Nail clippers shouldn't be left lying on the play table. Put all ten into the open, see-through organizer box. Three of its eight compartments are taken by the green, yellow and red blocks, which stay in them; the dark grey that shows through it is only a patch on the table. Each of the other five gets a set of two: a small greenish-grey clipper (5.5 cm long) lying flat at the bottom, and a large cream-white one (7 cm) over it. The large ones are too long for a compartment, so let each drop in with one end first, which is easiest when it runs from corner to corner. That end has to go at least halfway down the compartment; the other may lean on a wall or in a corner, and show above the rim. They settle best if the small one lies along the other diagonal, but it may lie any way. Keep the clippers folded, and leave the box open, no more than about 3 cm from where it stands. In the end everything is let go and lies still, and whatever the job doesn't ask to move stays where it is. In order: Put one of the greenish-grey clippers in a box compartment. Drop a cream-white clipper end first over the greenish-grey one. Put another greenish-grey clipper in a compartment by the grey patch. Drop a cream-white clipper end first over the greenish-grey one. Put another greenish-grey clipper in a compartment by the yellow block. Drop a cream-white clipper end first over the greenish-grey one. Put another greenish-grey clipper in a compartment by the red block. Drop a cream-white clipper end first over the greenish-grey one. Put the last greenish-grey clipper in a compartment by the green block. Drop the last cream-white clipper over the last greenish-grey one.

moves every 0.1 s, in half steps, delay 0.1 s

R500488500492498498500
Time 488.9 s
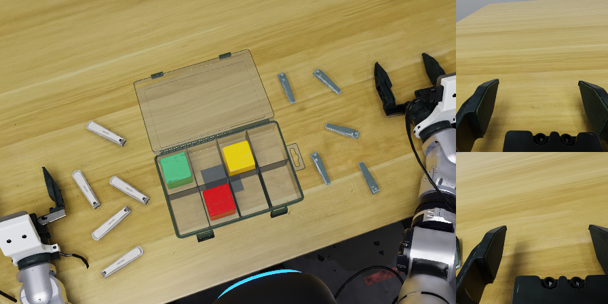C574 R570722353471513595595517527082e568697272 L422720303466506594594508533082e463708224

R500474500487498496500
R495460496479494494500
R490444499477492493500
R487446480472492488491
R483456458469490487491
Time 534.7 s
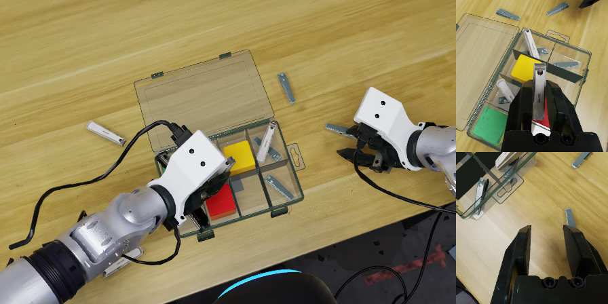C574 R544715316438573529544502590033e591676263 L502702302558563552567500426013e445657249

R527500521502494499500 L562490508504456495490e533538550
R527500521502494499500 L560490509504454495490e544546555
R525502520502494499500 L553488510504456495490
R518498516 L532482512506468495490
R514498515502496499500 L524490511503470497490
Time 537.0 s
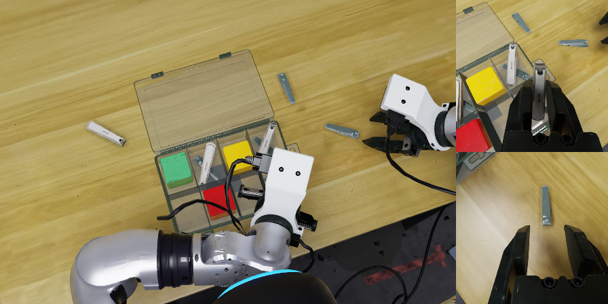C574 R554718321438575522535501593034e588677266 L522706304520560577597501474013e467678265

R500492506 L502496501
R500492506
R500492506
R500492506
R500492506
R500492506
R500492506
R500492506
R501494504
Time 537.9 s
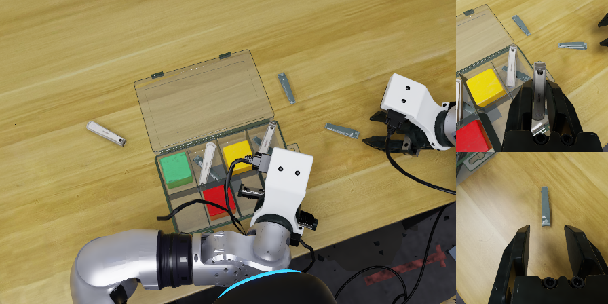C574 R554718321438575523536501593034e588676266 L522706305520559578597500475013e467678265

R501496504
R499496502
hold
hold
hold
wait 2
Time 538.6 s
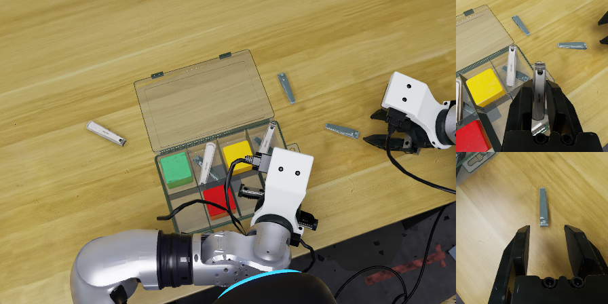C574 R554717322438575523536501593034e588676267 L522706304521559578597500475013e467678265

hold
hold
R484518506500498500500 L500520500
R467536511 L500542500500498500490
R463546514499496498494 L500550500
R469548512499496498494 L499546502
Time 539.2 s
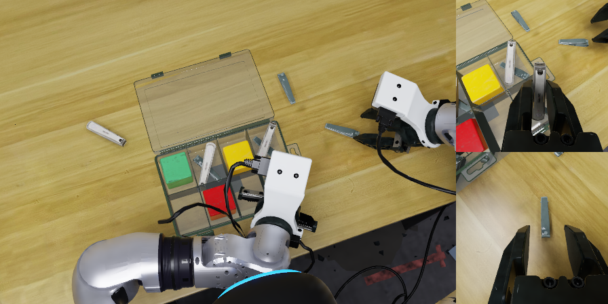C574 R550720323436573523535501594033e586679268 L523709304520559578597499475013e467680264

R479540508 L497530503
R484536506 L498524501e501524488
R488526505 L498514501e501520490
R491520503 L497508503
R495514503 L501500504501502502514
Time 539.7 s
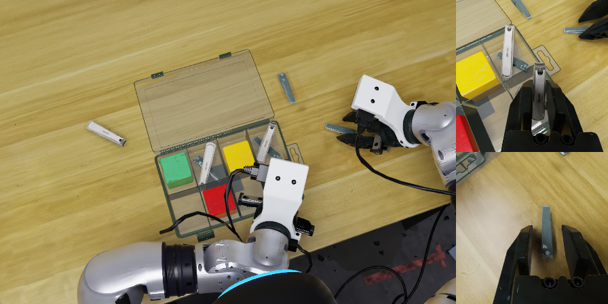C574 R546727325436574522534501594029e582683271 L522715304519560578597500476013e467685262

R498510501 L500502500499500502511
R498508501501500498488 L500502500499500502509
R496506499499500498488
R497506497499498498493
R495506494
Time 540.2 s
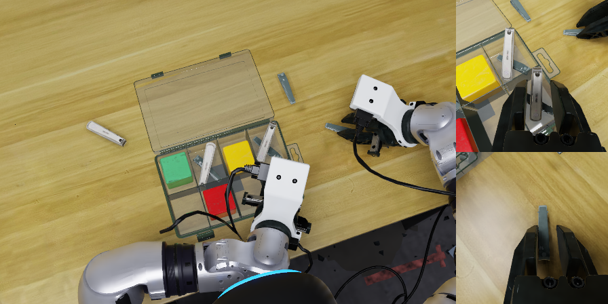C574 R546727326437574523535500594018e582683271 L522715304520559578597500476023e467686262

R495506494
R495506494
R495506494498498499482 L498482499
R495506494498498499482 L498462499
R495504496498498499491 L482458503499490498500
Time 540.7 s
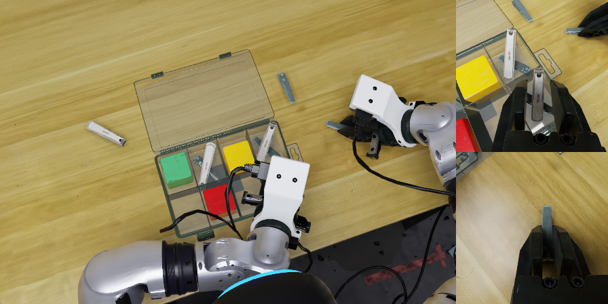C574 R546727326437574523535500594010e582683271 L522714305519559578597501476023e467685262

R497504497499498498491 L462468510499478498500e491502495
R495488496498498499491 L444482515496468499500e489514488
R495474496 L439488517498464499500
R492452498502498507491 L434492518498462499500
R488440499506498514491 L434496518498462499500
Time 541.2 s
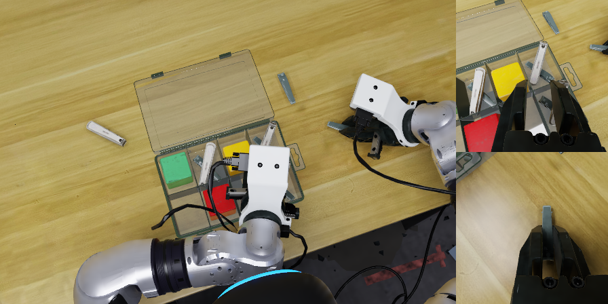C574 R546726325438575522535501594010e582683271 L514709307506560580600501492023e466685262

R484430497507500519491 L432500519499464498505
R479428492506500521491 L432502517501466496505
R471430485506504521491 L432502517502466494505
R462434480507508519491 L434500520504468493500
R450446471508512515491 L434502520504468493500
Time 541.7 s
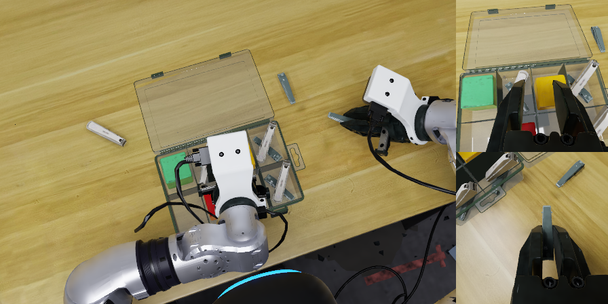C574 R543712323430566527537501593010e587678268 L499709311485561578598499520029e462686260

R441456466507514512491 L432504519504468495500
R437474460504514507491 L434506520504468495500
R437482460503516505491 L432508519501466496500e494516486
R438496457501516502491 L432510519501466496505e498516487
R441502453500516500491 L430510519501466496505
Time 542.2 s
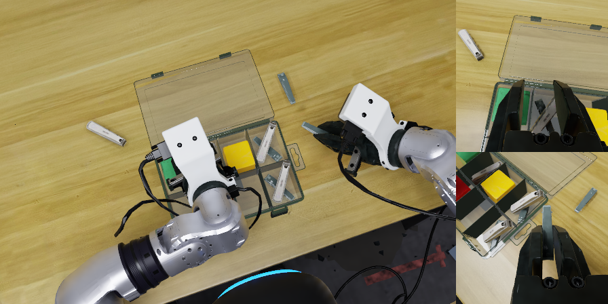C574 R532706316430561538548500588010e589680264 L485710315469561573590495543030e460687257

R443508454500516500491e472556504 L429510521502464499500
R443512454498516499491e462562510 L428514518501462498500
R445514454500516500491 L432516519499460498500
R449516456501516496491 L432518517499460498500
R447522453499514498491 L445514515498466499505
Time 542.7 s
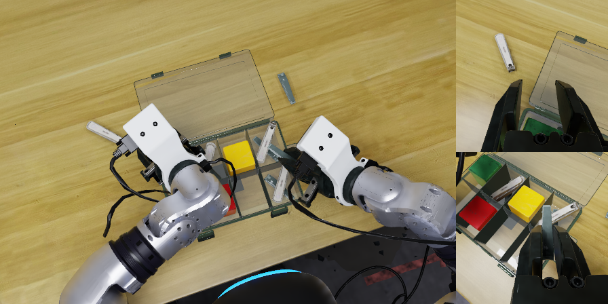C574 R520707307436560548560500580010e582691264 L471714318451562561575494566034e461689257

R450524456497512497491 L457508512499474502505
R461522463497508497491 L472502509499482502500
R467518469499506498491 L474502509499484502500
R471514473 L476502510499484502500
R472510475499502502491 L477502508501486502500
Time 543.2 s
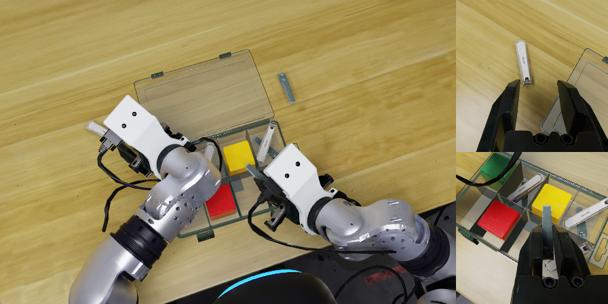C574 R512711301442561554567499574010e574699265 L463717320441564550562496578038e463688259

R478506481 L484500506501490502500
R485504487 L486496506501490504500
R490504491 L487498509499488504500
R490502491 L481498507497484503500
R490502491 L477500506496484505500
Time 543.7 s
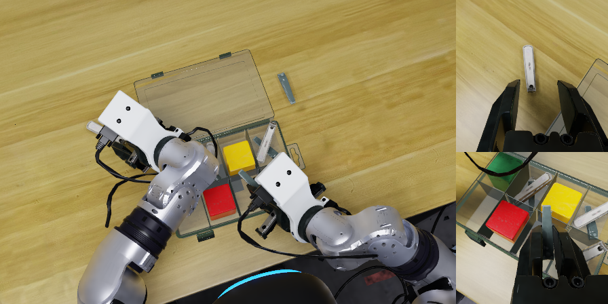C574 R510712299443561555569499573010e572701264 L460718320436564543554498584038e466688260

R490502491 L479500506496484505500
R490502491 L488500505499490504500
R490502491 L493496504
R490502491 L494494505
R492502493 L498494506
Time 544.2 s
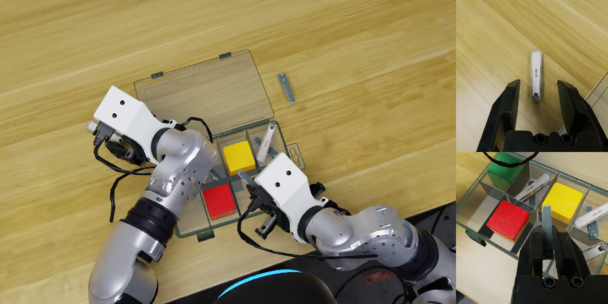C574 R510712299442561555568499573010e572701264 L457719321432564535547501588038e469686262

R492502493 L498494506
R493502494 L499492504
R495502494 L501492504
R495500494 L501492504
R495500494 L499492504
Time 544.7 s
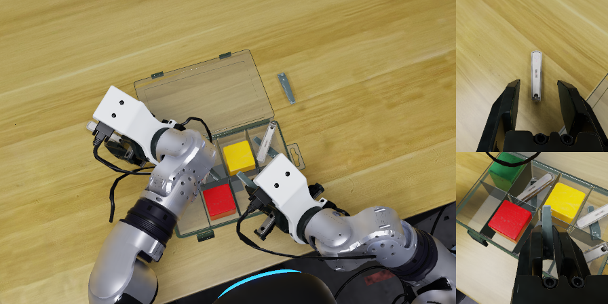C574 R509712299442561554568500573010e571701264 L457719321432564535547501588038e469686262

R495500496 L501492504
R495500496 L501492504
R495500496 L499494504
R495500496 L499494504
R495500496 L499494504
R495500496 L499494504
R495500496 L499494504
R495500496 L499494504
R495500496 L501494504
R495500496 L501494504
R497500497 L501496504
L499496502
L499496502
L499496502
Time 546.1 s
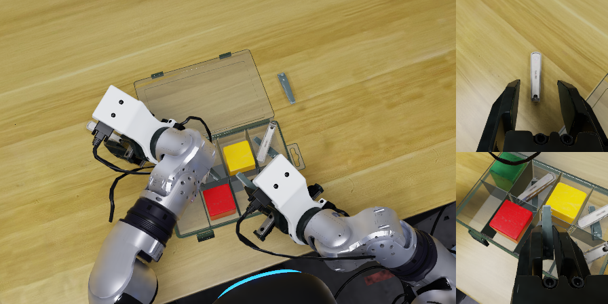C574 R509712299442561554568500573010e571701264 L457719321432564535547501589038e469686263

L501496502
L501496502
L499496502
L501496502
L501496502
R500512500 L489510507497502495500
R501524498 L478526512493502488500
R502530501 L471536514491500483493
R501524502 L469536514490500485493
R501516502 L476530512491500487500
R502512501 L481528509493500489500
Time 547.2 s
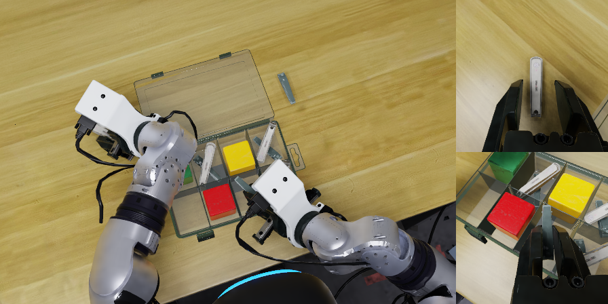C574 R509716298441560554567500574010e572702261 L452724323438571533547501588032e470684264

R502510501 L488522505496500493500
R504508501 L491518502
R504506501499502498514 L495512503
R504504501499502498508 L499510502
R502504501499502498505 L501508498498502499490
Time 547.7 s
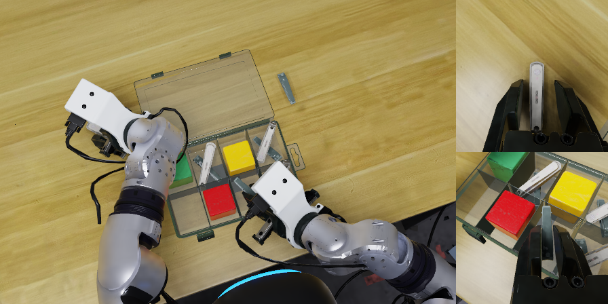C574 R508717298441560554567500574012e572703260 L450727325441574531547500588032e472683265

R502506499 L501508496496502501490
R502504501 L501508496496502501494
R504504501 L499508496
R504504501 L499508496
R502504499 L500508494
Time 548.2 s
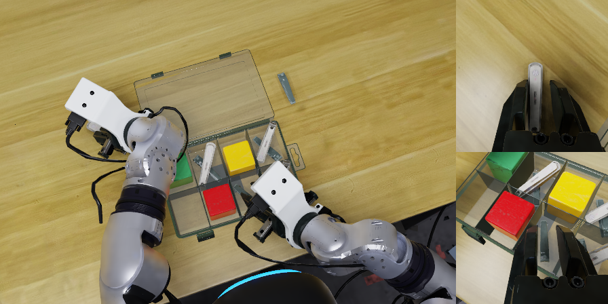C574 R508717298442560555568500573018e572703260 L450727325441574532547500588022e473682266

R504496501 L500508494496502499478
R504488501 L501508496498502499478
R502474501 L499506496498500501487
R502466499e498484529 L497506495498500501487
R504460501e502476536 L499482496496500501487
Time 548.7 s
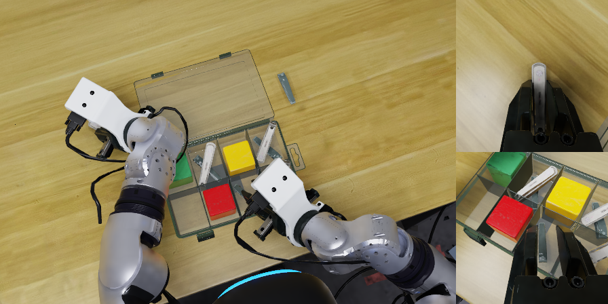C574 R509714299442560555568499573018e571702263 L450727325441574532547499588014e472682265

R507458504496502499500 L499458496
R509460513493504502500 L506440495503512505490e461516482
R513466520491508502500 L517432499507524511490e459524475
R518472530493510502505 L522418502514532517490
R521474535496512505505e522466517 L522408504516534517490
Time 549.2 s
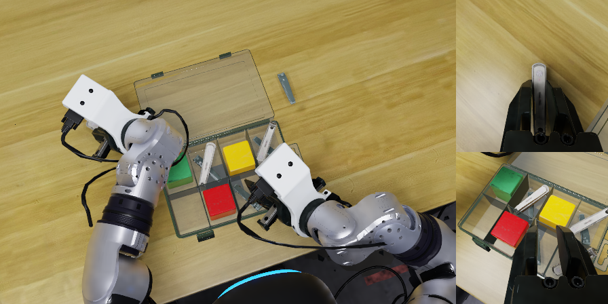C574 R510705301443561555569500572018e572696270 L451720323441573536553502585014e466685262

R525484543496512505505e524470509 L532416497514538515490
R524488547496512505500 L540422493513540512490
R523492550494514505500 L547442491510536507490
R526494554496516501500 L543460490509530505490
R528500552492516500500 L541474489508526502490
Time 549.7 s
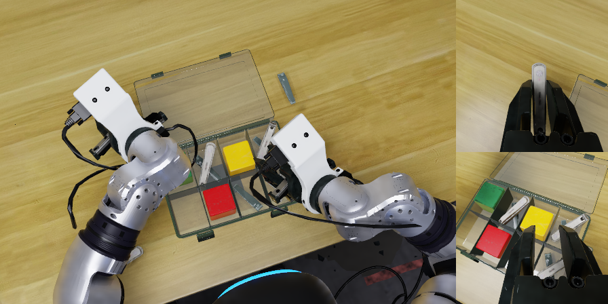C574 R514702309445561557574505567023e575691272 L457703323446562557573500568014e459685258

R528504552492516498500 L535474487508524502490
R528508552488518497506 L553478482510530503490e498520487
R529510550488518497506 L568482474511536505490e501526484
R529516548487518496505 L579486471511538505490
R529518544487518496500 L579484471511536505490
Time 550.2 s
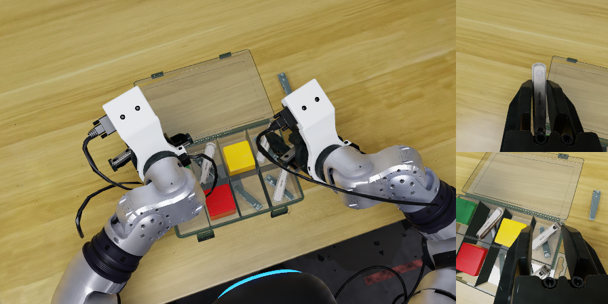C574 R518704318452566558581508558029e574688275 L469700319459557571586498550014e458688255

R521512533490514497500 L556494481505524504490
R520514531492512498500 L556500479503524503490
R519516535494510500500 L564502475501528504490
R516510530498508499500 L554502479501524502490
R518512530498510499505 L559504476499524502490
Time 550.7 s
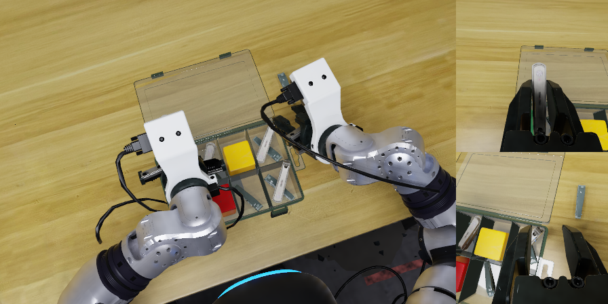C574 R522708325458571556586511550030e573687277 L482697315474553581595499532014e459690254

R519514533496510501505 L567506472498528501490
R516512530498510501500 L555506477498524501490
R518514530498510501500e486508504 L560508474498526501490
R518516532498510501500e486508504 L567506472498528501490
R519512528498508501500 L555502477500524500490
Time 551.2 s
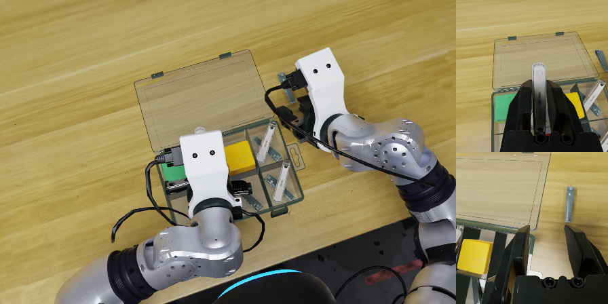C574 R524712330460572556588513546034e572688277 L494698310488552584599500514014e459689256

R524512532498510499500 L557508475500526500490
R518514532498510501500 L562514474498530499490
R515512527498510501500 L554512479500524500490
R513510520498506501500 L538524484499522502490
R509504517 L529534488500520500490
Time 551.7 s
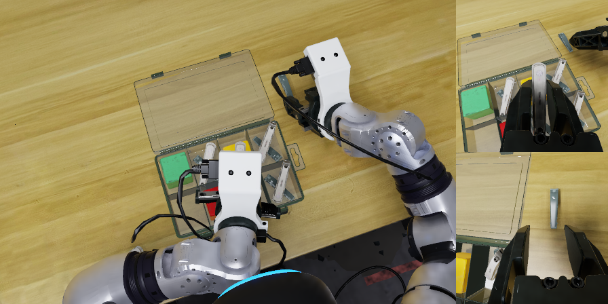C574 R527716335463574556590515540034e570688278 L506699306504552585600500495014e461689257

R509502517500504500500 L524540488498522499490
R510500515 L520534489500518500490
R509498513 L514522494500512500490
R505496510 L510520495500510500490
R504492507 L505520497500508500490
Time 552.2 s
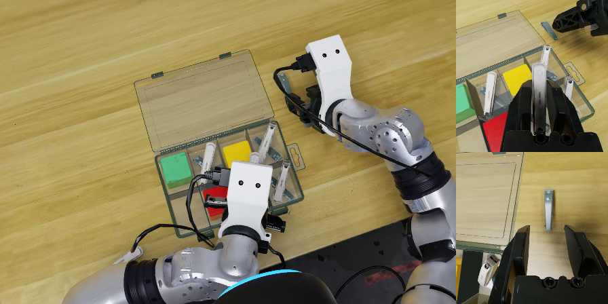C574 R528718336464575555591515539034e570688278 L511705304515552584599500483014e460691254

R504492507 L503524497498508501490
R502490507 L503522497498508501490
R502492507 L503522497498508499490
R504492507 L503522497498508499490
R504492507 L503516497
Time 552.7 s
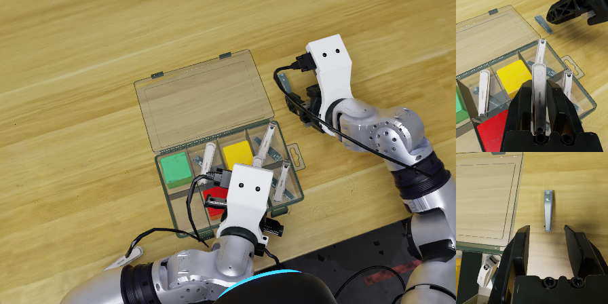C574 R528718337464575556591515539034e569688278 L511709304520552583597500477014e459692253

R503492505 L501510498
R503492505 L501506498
R503490505 L499506498
R502490507 L499506498
R503490505 L501506498
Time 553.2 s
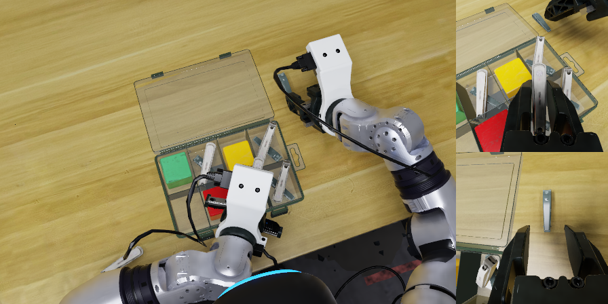C574 R528718337464575556591515539034e569688278 L511710304521552583597500475014e458692252

R503490505 L501504498
R503490505 L501504498
R503492505 L501504498
R503492505 L501504498
R501492504 L501504498
R503492505 L501504498
R503492505 L501504498
R501492504 L501504498
R503492505
R503492505
R503492505
R503492505
R503492505
R503492505
R503492505
R501494504
R501496502
